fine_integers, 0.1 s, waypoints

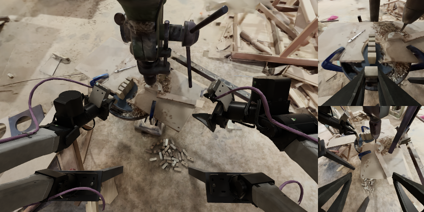R 263 -166 168, 37 70 -61, 84 -53 -9, 88. L 326 192 66, 71 -39 -58, -50 -87 -2, 22. Camera 96 -15 612, 35 0 -94, 1 -100 1
26327,-16578,16815,-21613,-11294,-9982,8757,32595,19233,6626,25267,-6930,13048,2238

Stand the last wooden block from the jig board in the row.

26329,-16561,16774,-21599,-11371,-9923,8842,33819,18438,5912,25554,-7084,12500,1158
